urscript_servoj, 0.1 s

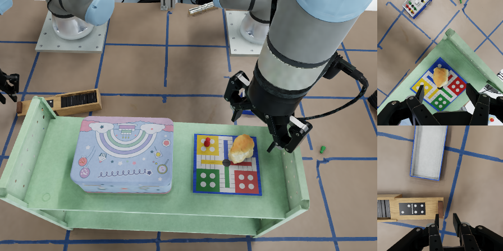R joints 57 -93 131 -129 -90 -46, 398 -470 89, 0 1 -100, 21 -98 0, 30. L joints -96 -115 -55 -98 90 -138, 655 178 367, 1 0 -100, 74 67 1, 81. Camera 889 38 807, -49 5 -87, 1 100 5
servoj([0.9967, -1.6149, 2.2919, -2.2521, -1.5741, -0.7951]) # right
rq_move(169) # right
servoj([-1.6711, -2.0038, -0.9621, -1.7179, 1.5739, -2.4170]) # left
rq_move(20) # left

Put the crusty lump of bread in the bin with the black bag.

servoj([-1.6724, -2.0072, -0.9684, -1.7132, 1.5727, -2.4187]) # left
rq_move(21) # left
